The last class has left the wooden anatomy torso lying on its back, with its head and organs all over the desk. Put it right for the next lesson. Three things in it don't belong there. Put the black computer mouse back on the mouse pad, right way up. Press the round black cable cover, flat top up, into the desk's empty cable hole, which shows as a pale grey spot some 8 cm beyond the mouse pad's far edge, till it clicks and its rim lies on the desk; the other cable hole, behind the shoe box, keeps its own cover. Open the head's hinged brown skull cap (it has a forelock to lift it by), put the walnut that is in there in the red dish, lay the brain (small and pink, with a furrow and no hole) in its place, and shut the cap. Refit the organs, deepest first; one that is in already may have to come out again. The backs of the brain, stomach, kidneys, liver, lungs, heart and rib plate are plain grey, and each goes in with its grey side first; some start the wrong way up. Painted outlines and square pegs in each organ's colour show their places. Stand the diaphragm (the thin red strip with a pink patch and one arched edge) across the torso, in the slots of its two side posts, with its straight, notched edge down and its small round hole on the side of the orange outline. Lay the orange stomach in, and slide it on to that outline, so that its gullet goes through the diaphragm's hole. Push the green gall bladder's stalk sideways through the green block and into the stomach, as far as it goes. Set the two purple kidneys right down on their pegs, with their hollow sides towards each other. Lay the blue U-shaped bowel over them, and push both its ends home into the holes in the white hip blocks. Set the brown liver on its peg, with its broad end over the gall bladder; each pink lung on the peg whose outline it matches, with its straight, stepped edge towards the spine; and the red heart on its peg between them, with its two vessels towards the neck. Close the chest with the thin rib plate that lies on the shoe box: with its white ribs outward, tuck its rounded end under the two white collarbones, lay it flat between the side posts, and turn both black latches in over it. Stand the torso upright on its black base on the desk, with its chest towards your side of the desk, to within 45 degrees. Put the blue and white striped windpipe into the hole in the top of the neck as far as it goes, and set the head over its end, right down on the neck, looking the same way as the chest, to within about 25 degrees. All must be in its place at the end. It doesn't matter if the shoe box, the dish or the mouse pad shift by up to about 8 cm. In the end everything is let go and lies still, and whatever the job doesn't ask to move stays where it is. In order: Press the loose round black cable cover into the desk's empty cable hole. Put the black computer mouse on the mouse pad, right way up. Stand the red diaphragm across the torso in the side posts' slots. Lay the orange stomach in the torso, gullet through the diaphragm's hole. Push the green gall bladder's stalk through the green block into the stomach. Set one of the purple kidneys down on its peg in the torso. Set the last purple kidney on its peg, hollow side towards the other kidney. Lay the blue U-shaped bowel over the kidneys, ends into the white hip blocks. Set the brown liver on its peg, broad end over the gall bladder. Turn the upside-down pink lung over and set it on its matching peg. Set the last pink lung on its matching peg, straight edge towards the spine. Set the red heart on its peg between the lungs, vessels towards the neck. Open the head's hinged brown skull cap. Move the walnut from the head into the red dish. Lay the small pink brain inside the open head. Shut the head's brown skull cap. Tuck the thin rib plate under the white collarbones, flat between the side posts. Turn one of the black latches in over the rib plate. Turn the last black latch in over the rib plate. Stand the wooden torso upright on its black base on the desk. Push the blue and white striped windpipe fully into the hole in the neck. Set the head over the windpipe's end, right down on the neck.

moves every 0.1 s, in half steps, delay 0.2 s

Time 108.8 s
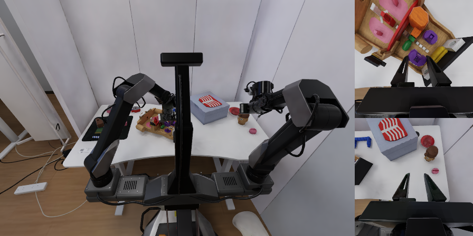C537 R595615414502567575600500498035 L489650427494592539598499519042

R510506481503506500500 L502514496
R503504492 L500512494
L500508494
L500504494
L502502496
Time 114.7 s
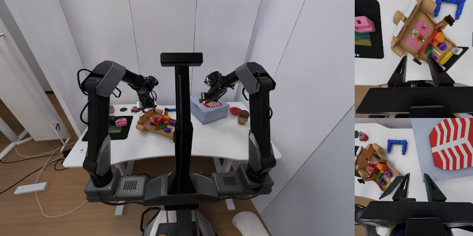C537 R543629456465579551593525525035 L459629431501591542598491517049

R400542555509502489500 L374448456523490499500
R399544561512506487500 L375452445525490502500
R401552563519510486500 L383458430527492506500
R405558567525516483500 L388462420529490509500
R431564560528518486500 L404472414530490513500
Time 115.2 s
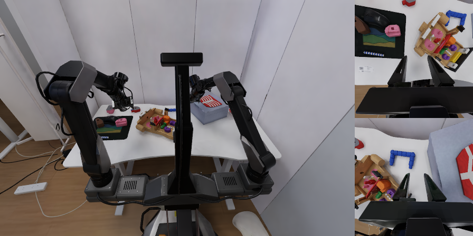C537 R520639472474577558596514524035 L432620422502584554598487517049

R448566553528518489500 L415480412530490516500
R479560537519516494500 L439488423524490516500
R490546528514510498500 L451492434520488517500
R500534516507506499500 L468494451516494515500
R501524510507504502500 L477498459513494512500
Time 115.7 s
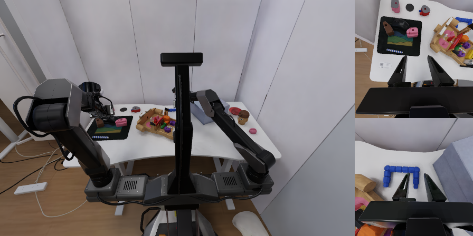C537 R509654485492565575599500511035 L414616404492571570598494517049

R501520504 L486496478508494506500
R502520499 L492496488503496503500
R500514500 L496496495
R500510500 L496496498
R502510499
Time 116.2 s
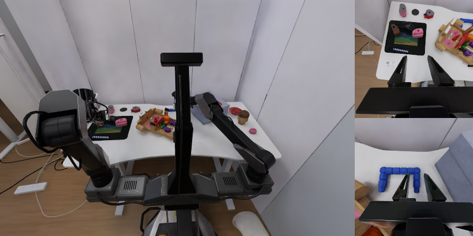C537 R508659487493562578600501509035 L410616398487566574598499518049

R502504499
hold
hold
hold
hold
